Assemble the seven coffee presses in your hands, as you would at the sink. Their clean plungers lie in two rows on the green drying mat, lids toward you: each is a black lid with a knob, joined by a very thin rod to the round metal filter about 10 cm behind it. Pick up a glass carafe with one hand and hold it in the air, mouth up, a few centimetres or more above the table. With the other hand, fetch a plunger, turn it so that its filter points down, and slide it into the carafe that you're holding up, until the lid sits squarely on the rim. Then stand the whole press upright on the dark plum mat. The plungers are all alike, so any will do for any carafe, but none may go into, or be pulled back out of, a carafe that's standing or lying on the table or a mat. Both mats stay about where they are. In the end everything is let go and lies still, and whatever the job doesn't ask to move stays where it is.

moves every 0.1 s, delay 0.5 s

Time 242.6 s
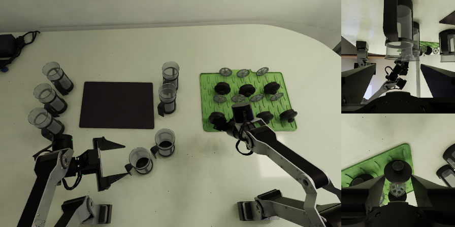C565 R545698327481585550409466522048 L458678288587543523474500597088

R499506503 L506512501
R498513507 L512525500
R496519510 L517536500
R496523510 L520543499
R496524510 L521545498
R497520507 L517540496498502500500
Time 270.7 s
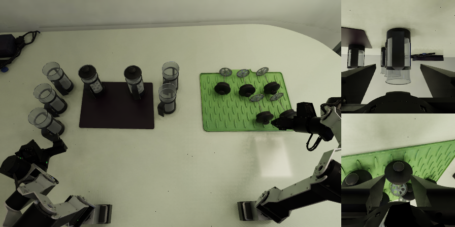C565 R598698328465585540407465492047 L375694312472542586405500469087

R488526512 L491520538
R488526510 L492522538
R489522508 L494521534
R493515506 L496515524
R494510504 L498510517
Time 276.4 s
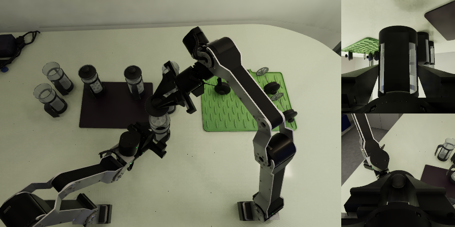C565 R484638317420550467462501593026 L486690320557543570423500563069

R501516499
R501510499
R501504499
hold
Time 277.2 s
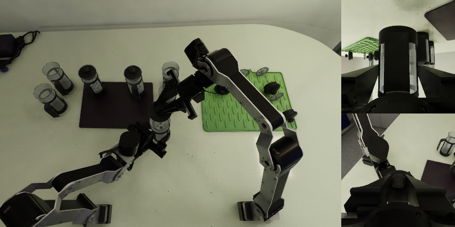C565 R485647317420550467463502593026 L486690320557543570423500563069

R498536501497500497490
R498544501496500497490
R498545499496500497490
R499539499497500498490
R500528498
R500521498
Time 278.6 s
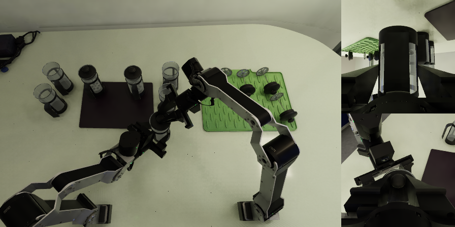C565 R484668318421550466463504593027 L486690320557543570423500563069

R551498511513496496500 L494500505500498500490
R561507508518493496500 L488501510500496500490
R567513505519492495500 L472502523500491500490
R568517503518491494500 L460503533500487500490
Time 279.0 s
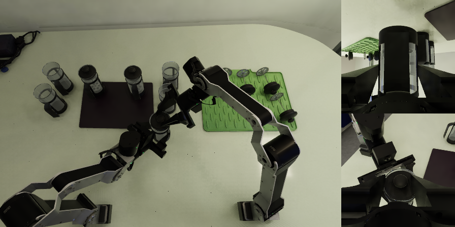C565 R488666318422551465461504592047 L486690320557543570423500563069

R567517502518491493500 L449505541500483501490
R567518502519491493500 L446505543500483501490
R566518501519490494500 L444504545500482501490
R566519501518490494500 L444504546499482500490
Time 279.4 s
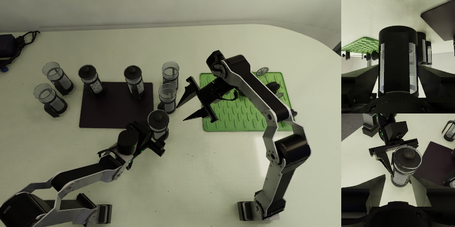C565 R506666322426560470453485587047 L483690323555543571421500561069

R567519500518490494500 L446504548499483500490
R567519500519490494500 L448505550500483500490
R566519501519490494500 L453507554500483501490
R566519501518490493500 L457509557499483501490
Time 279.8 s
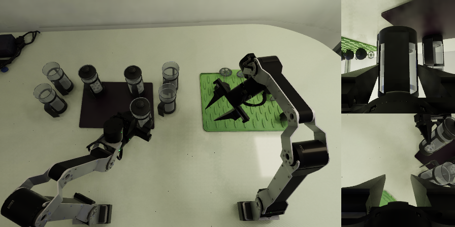C565 R533673325435573480439465571047 L465691336540543581410500544069

R567519501518491493500 L465512555499485500490
R566520501519490493500 L471515551500487500490
R566521500518490493500 L482521533499492500490
R566521500518490493500 L489524519499495500490
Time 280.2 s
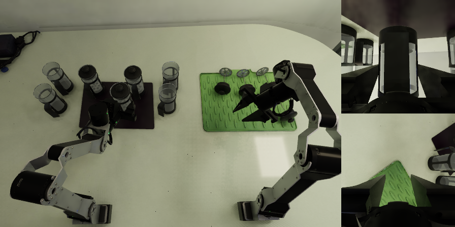C565 R562681327444583493424452544047 L443692356519543588402500521069

R567521500518490493500 L495521507
R567521501518491492500 L497517502
R563519502518491493500 L497510500
R558517502517492493500 L497506500
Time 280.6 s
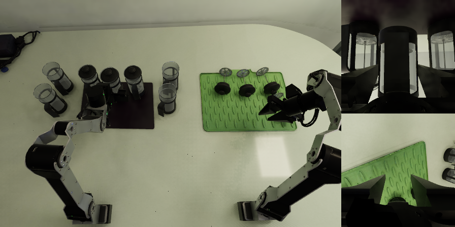C565 R588687329452587510415451516047 L433696374504542590400500505069

R542513501512495495500 L497504500500499500514
R527509500507497497500 L497503499500499500514
R512504501503498499500 L497502499500499500513
R505502501 L498506497
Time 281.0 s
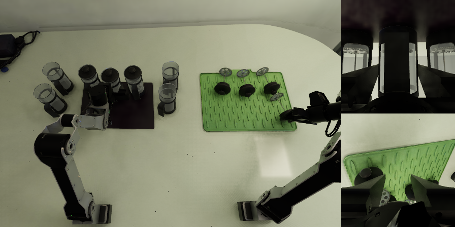C565 R610694330457587524410457492047 L432701376503543590400500503069

R502501500 L498507497
R502501499 L498506498
R502501499 L498504498
R502501499 L499503499
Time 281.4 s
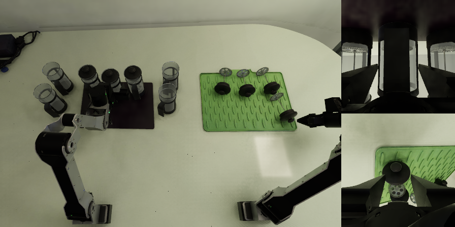C565 R624698331459585534409465479047 L432701376503541591400500503081

L499502499
L500502499
hold
hold
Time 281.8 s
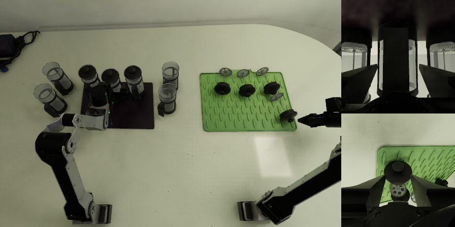C565 R625698331460585534409465479047 L431701376502541591400500503082

L500496494
L500491488
L498478475
L498466465501500498500
L488462460502499497500
L479463459503498497500
L457475461502495498506
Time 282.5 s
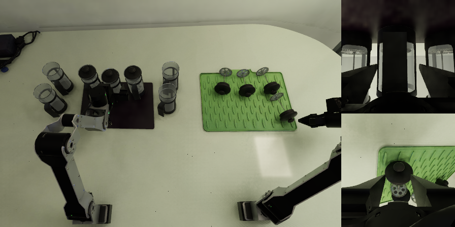C565 R625698331460585534409465479047 L431701374502543590400500502082

L443484463501494500506
L430494466501491502500
L428498468501490503500
L427503470500490503500
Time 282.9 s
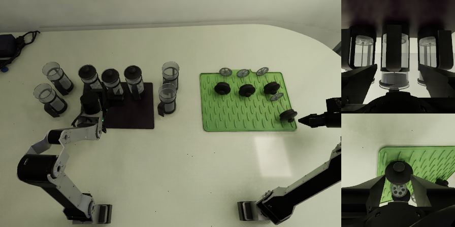C565 R625698331460585534409465479047 L427690360501543590400502500082

L427504472500491503500
L430509481500492501500
L434515490500493500500
L452516500499496500500
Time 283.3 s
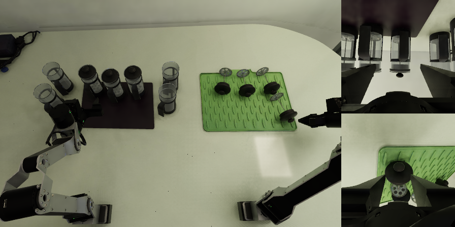C565 R625698331460585534409465479047 L404687347493542590400501492087

L468513504
L486506505
L494502504
L499499502
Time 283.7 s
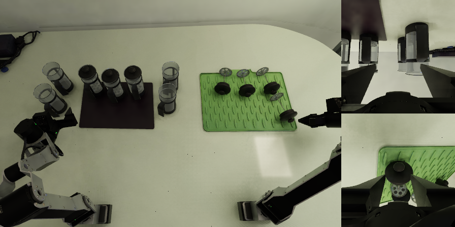C565 R625698331460585534409465479047 L379690338484542589402500482087

L500498502
L500497502
L500497502
L500498502
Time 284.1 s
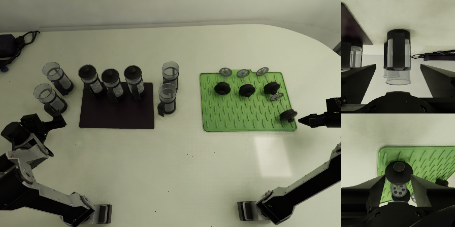C565 R625698331460585534409465479047 L371694338482544588402500480087

hold
hold
hold
hold
R498505502 L499503507
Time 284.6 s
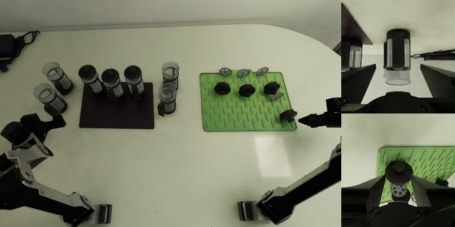C565 R625698331460585534409465479047 L371694339482543589402500480087

R496509504 L498506514
R490519508 L496514528
R484527511 L495520538
R483527509 L495521539
R486522506 L496519534
R490515505 L497513524
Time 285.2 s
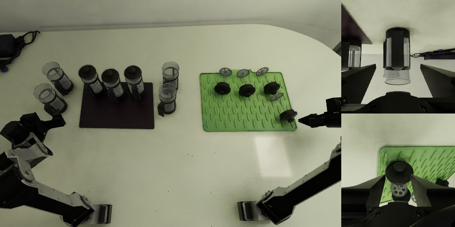C565 R626699332461585535408466479047 L370694341482542589402499481087

R492511504 L498509517
R494506502 L499505509
R496504501 L500502504
R496502501500500501460 L500501501501500499460
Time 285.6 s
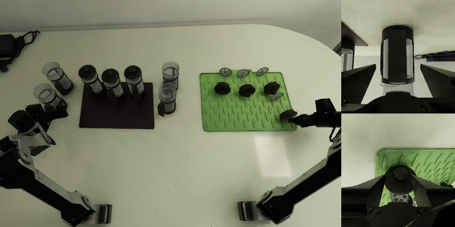C565 R621708335460585535408466479047 L368700354482542589402499481087

R496501501500500501460 L500500501501500499460
R497501501500500500466 L500501500500499499460
R497500501500500500474 L500501500499499499460
R497492501500500500474 L500495500500500499460
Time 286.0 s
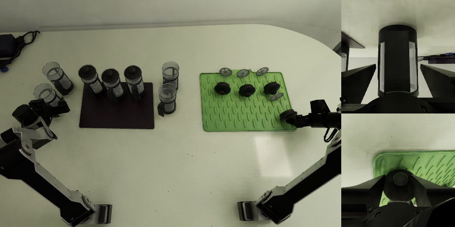C565 R620710336460585535408466479047 L367703358483543589402499481087

R498484501500500500474 L501489500500500500460
R488471497497502502490 L505483496499501500490
R481460494494505503490 L510475494
R464455492490508506490 L523474488502505501490
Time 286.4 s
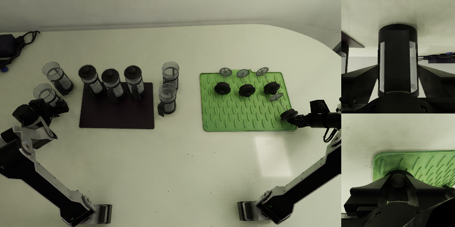C565 R620711336460585535409466479026 L367702359483542589402499481069

R454456490488510507490 L536477482502508502490
R446458490487510508490 L549485478501511501490
R443460492486510508490 L557488478501512501490
R442462495485510507490 L560489480502512501490
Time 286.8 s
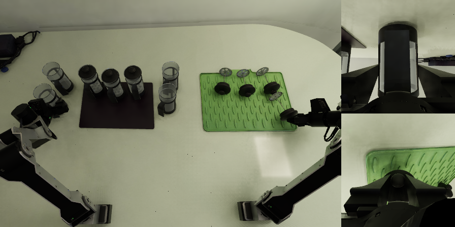C565 R615703334457585531410460484026 L368700357484545588402501481069

R442462496486509507490 L562488482503512501490
R442462496486509507490 L562489483503513501490
R443461497487510507490 L561490482503513501490
R442462498487510507490 L560491482502512501490
